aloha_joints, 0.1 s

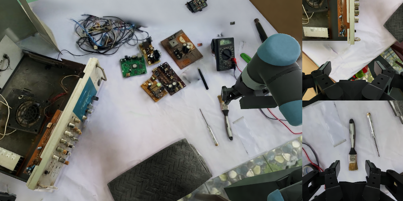R joints -185 -102 136 -124 -90 -164, 347 -280 131, 0 0 -100, 36 93 0, 50. L joints -204 -116 116 -89 -89 18, 330 390 315, -1 3 -100, -67 -74 -1, 85. Camera 186 91 853, 35 -15 -93, -40 -92 0
[-3.553, -2.023, 2.024, -1.550, -1.555, 0.323, 1.00, -3.228, -1.778, 2.372, -2.161, -1.570, -2.860, 0.59]

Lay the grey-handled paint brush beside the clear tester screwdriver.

[-3.553, -2.023, 2.024, -1.550, -1.555, 0.323, 1.00, -3.229, -1.780, 2.371, -2.161, -1.570, -2.861, 0.59]
